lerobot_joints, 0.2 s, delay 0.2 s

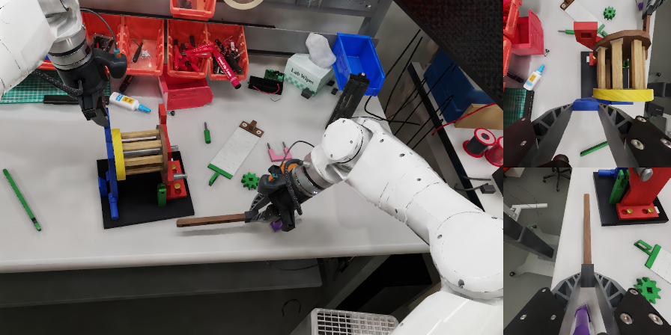R joints 36 -49 -58 -80 62 -6 63, 462 -170 50, -5 48 -88, 98 19 5, 18. L joints -32 -75 55 -36 -67 23 -86, 580 172 185, 6 -22 -97, -96 -28 1, 34. Camera -15 -8 858, 60 -15 -79, 0 -98 18
{"right_j1.pos": 36.2, "right_j2.pos": -49.4, "right_j3.pos": -57.9, "right_j4.pos": -79.7, "right_j5.pos": 61.8, "right_j6.pos": -6.4, "right_j7.pos": 62.9, "right_grip.pos": 21, "left_j1.pos": -31.6, "left_j2.pos": -75.4, "left_j3.pos": 55.0, "left_j4.pos": -35.7, "left_j5.pos": -67.5, "left_j6.pos": 22.7, "left_j7.pos": -86.1, "left_grip.pos": 41}

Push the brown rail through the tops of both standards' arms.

{"right_j1.pos": 47.8, "right_j2.pos": -39.1, "right_j3.pos": -59.3, "right_j4.pos": -92.6, "right_j5.pos": 53.5, "right_j6.pos": -8.0, "right_j7.pos": 51.9, "right_grip.pos": 0, "left_j1.pos": -31.6, "left_j2.pos": -75.4, "left_j3.pos": 55.0, "left_j4.pos": -35.7, "left_j5.pos": -67.5, "left_j6.pos": 22.7, "left_j7.pos": -86.1, "left_grip.pos": 0}
